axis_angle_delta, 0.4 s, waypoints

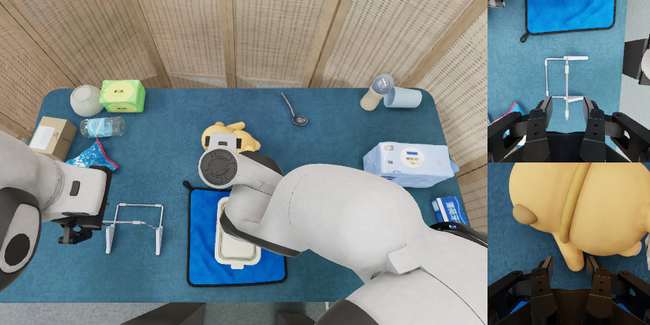R 518 103 51, 32 9 -94, 6 -100 -7, 42. L 314 309 290, 0 0 -100, -100 -8 0, 38. Camera 239 8 849, 36 4 -93, 11 -99 0

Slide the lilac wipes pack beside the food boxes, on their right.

right position: -2.0 -3.0 7.8; rotation: -0.22 0.96 0.20 1.8; gripper: 5.2
left gripper: 3.9
